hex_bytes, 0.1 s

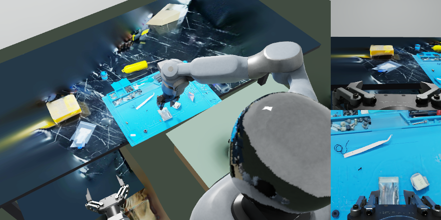R 5 1077 793, -10 97 21, 90 0 43, 43. L -216 1015 428, -42 28 86, 90 -2 44, 103. Camera 1128, 0 81 59, 100 0 0

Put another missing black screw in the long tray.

84D78380A7E57E38C2A72800800800800800800000
